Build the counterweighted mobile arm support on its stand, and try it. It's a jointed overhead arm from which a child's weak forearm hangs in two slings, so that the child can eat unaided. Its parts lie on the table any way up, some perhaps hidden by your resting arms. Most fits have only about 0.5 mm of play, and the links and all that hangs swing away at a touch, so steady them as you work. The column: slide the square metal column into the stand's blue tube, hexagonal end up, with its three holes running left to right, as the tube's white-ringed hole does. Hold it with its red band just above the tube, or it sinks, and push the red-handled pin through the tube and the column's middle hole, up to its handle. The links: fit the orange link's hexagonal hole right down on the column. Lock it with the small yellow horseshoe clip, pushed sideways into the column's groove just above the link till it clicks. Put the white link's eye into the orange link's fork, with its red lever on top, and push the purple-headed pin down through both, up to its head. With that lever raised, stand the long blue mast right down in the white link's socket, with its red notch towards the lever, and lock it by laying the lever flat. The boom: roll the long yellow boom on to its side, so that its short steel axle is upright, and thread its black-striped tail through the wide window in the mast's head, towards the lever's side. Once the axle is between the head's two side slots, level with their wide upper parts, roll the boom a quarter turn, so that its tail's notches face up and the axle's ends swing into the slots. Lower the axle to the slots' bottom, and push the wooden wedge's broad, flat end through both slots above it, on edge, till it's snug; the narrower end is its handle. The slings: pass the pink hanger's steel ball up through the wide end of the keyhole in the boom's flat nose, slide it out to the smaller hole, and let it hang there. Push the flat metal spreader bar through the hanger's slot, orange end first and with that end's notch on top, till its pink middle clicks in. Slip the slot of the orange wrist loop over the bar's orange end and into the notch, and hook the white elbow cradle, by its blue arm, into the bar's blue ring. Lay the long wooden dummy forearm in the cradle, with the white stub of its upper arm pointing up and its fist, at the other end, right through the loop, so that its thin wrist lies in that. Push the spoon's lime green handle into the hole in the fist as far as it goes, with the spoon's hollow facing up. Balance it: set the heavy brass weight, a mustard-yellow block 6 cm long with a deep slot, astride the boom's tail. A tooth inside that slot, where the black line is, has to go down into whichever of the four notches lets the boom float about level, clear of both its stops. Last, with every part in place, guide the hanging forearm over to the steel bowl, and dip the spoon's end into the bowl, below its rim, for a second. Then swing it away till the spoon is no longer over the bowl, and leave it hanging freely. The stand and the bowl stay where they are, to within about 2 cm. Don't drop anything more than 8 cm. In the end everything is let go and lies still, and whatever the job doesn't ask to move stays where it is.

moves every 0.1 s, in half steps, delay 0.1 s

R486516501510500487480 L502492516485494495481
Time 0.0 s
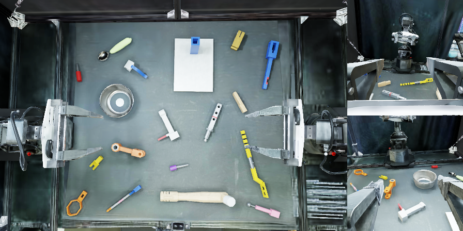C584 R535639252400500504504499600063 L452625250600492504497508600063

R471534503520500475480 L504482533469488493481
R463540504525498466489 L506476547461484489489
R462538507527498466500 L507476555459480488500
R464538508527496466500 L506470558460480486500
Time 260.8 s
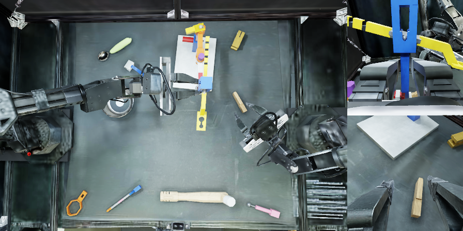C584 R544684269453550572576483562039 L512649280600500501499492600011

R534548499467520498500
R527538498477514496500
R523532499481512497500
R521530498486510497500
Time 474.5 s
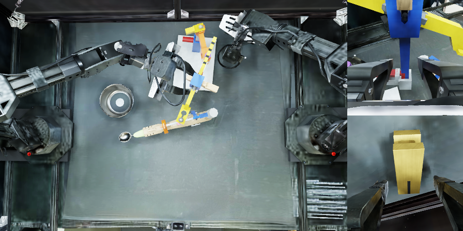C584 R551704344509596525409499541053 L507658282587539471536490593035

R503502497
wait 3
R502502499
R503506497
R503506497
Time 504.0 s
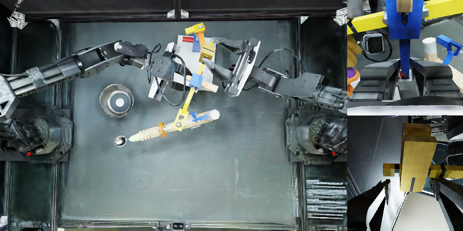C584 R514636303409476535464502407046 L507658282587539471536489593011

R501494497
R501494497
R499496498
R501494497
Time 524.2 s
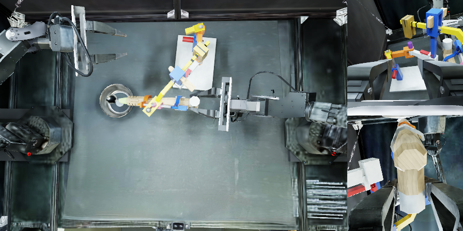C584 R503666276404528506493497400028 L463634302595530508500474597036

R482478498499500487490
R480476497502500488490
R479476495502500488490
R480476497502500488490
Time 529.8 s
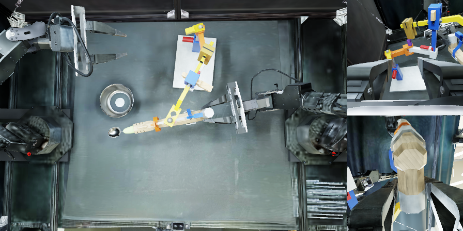C584 R513669267403507477523500403028 L463634302595530508500474597036

R512508493500494504490
R513508495500494504490
R513508495500492504490
R513508495500494504490
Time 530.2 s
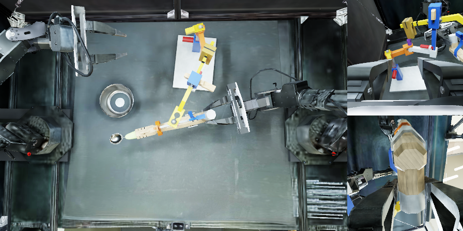C584 R514670266404504472528500404028 L463634302595530508500474597036

R509506496
R507504497501498502490
R508504499
R507504502
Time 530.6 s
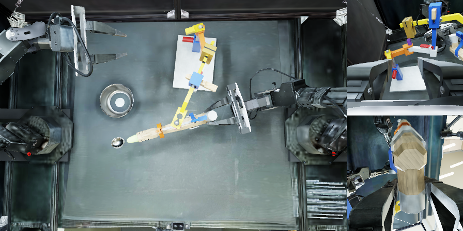C584 R515670265405502470530500405028 L463634302595530508500474597036

R505502502
R504502500
R504502500
R504500500
R504500500
R504500500
R504500500
R504500500
R504502500
R504502500
R504502500
R504500500
R504500500
R505508502
R503512503
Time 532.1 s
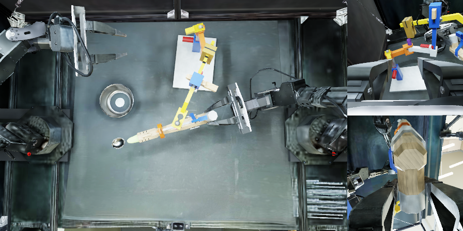C584 R515671265405502470530500405028 L463634302595530508500474597036

R504516505
R502514506
R502508506
R502504506
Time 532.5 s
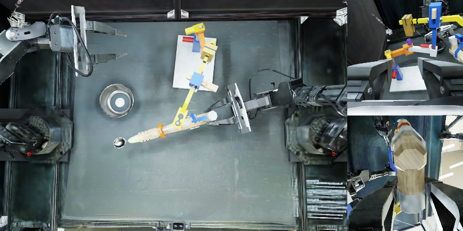C584 R515673265405503470530500405028 L463634302595530508500474597036

R501500504501500502527
R500498504501500502527
R501498504503500501522
R500498504503500501505
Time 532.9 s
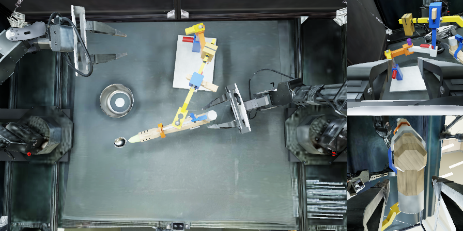C584 R515674265405503469531500405051 L463634302595530508500474597036

R502498506
R500496506
R505498507
R507498508
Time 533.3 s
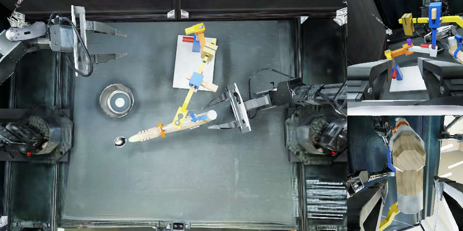C584 R515674265405503468532500405053 L463634302595530508500474597036

R520498512
R533498513
R543496515
R548496513
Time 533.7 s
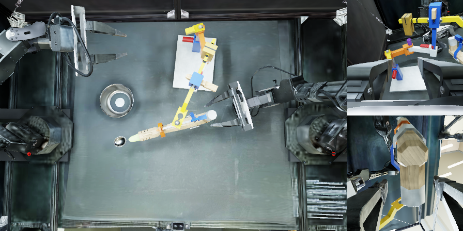C584 R518674267405503469531500405053 L463634302595530508500474597036

R552482512
R555470513
R556458512
R556452510
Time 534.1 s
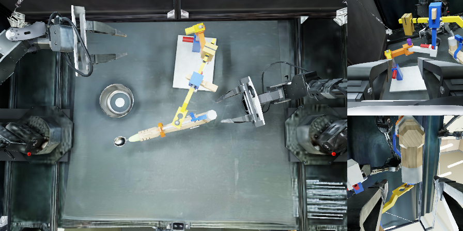C584 R526671270405502469531501405053 L463634302595530508500474597036

R548460507
R538470504
R523484499
R514492497
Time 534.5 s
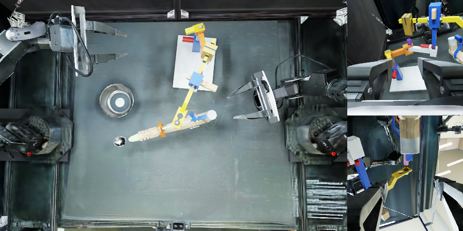C584 R533664272405502469531501405053 L463634302595530508500474597036

R507498495
R506500498
R506500498
R506500498
R506500498
R506500498
R506500498
R504498500
R504498500
hold
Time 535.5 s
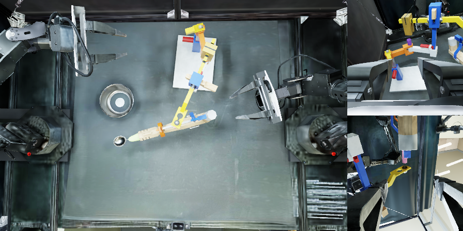C584 R534663272405502468532502405053 L463634302595530508500474597036

hold
hold
hold
hold
hold
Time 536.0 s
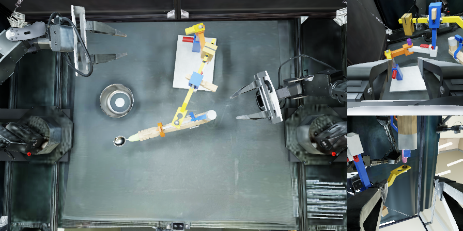C584 R534663272405502469531501405053 L463634302595530508500474597036

hold
hold
hold
hold
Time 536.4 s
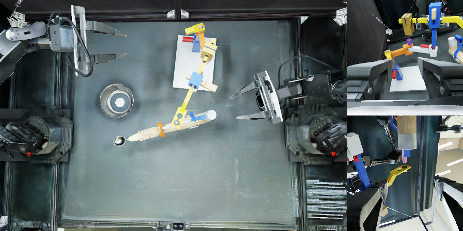C584 R535663272405502469531501405053 L463634302595530508500474597036

hold
hold
hold
hold
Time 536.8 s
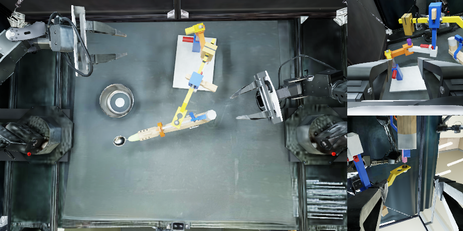C584 R535663272405502469531501405053 L463634302595530508500474597036

hold
hold
hold
hold
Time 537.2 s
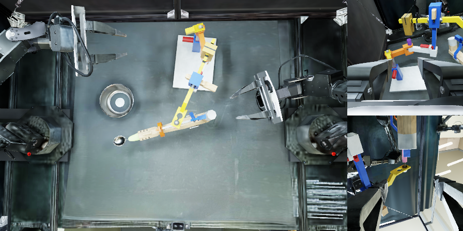C584 R535663272405502469531501405053 L463634302595530508500474597036

hold
hold
hold
hold
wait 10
done
